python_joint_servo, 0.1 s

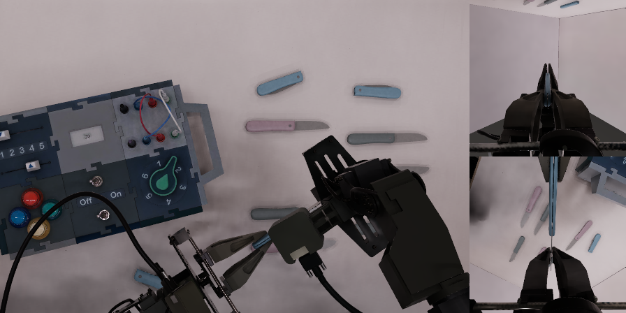R joints 16 -4 30 -2 65 -102, 296 -210 187, 0 -1 -100, 86 51 -1, 3. L joints -60 24 52 0 -76 0, 238 -112 194, 51 -86 0, 86 51 -1, 8. Camera 301 -4 844, 8 -11 -99, -4 -99 11
right.servo_j([0.285, -0.074, 0.518, -0.041, 1.133, -1.783])
right.gripper.move(0.003)
left.servo_j([-1.043, 0.412, 0.908, 0.002, -1.330, 0.004])
left.gripper.move(0.008)

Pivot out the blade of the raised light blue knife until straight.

right.servo_j([0.287, -0.052, 0.526, -0.033, 1.124, -1.784])
right.gripper.move(0.001)
left.servo_j([-1.044, 0.413, 0.905, 0.003, -1.333, 0.005])
left.gripper.move(0.000)
